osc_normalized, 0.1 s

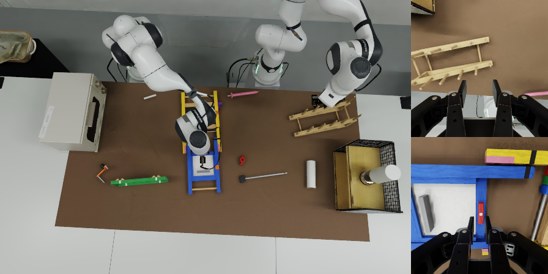R 570 13 61, -5 3 -100, -99 -10 5, 19. L 385 536 294, 0 0 -100, 6 -100 0, 43. Camera 875 42 1449, -27 -1 -96, -4 100 0

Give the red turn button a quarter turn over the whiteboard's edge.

[-0.008, -0.002, -0.017, -0.006, -0.001, -0.003, 0.55, 0.000, 0.000, 0.000, 0.000, 0.000, 0.000, 0.03]
